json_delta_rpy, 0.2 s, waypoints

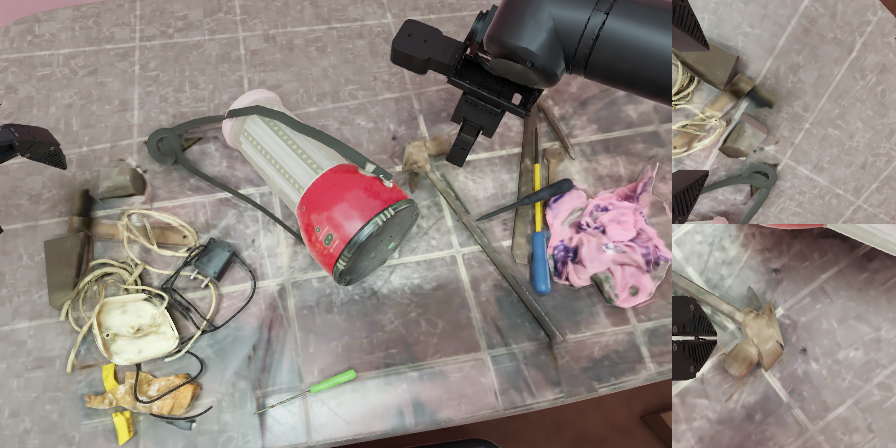R 532 -165 51, 2 3 -100, 83 -56 0, 3. L 488 385 152, 28 -18 -94, 52 -80 31, 103. Camera 155 59 761, 38 -5 -92, -12 -99 0

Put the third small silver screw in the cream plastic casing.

{"right": {"position": {"x": -7.9, "y": 14.4, "z": 21.4}, "rotation": {"roll": 1.6, "pitch": -0.6, "yaw": 1.2}, "grip": 0.00}, "left": {"position": {"x": 0.0, "y": 0.1, "z": 0.0}, "grip": 0.97}}
